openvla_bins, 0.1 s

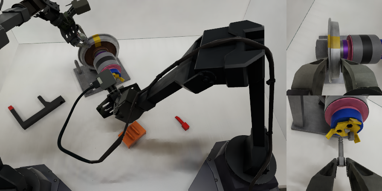R -91 -9 739, -20 -29 94, 86 -52 2, 12. L -214 -201 784, 46 32 83, 44 73 -52, 23. Camera 715, -1 -56 -83

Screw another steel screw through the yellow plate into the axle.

128 127 128 128 128 128 0 128 128 128 128 128 128 2
